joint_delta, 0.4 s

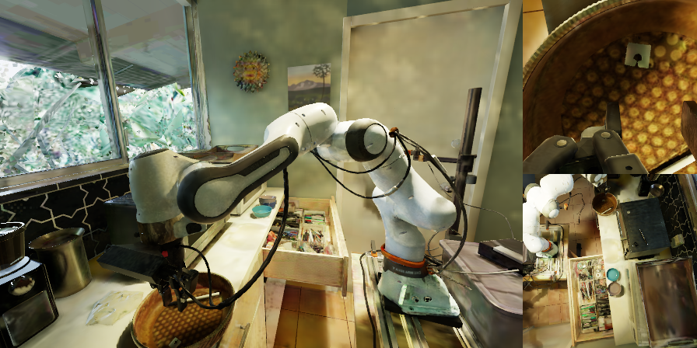R joints 33 34 11 -77 -8 111 135, 547 468 112, -1 0 -100, 100 -1 -1, 41. Camera 202 768 495, 36 -91 -21, -93 -36 -4

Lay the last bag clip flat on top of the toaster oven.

R510528491487495545537501
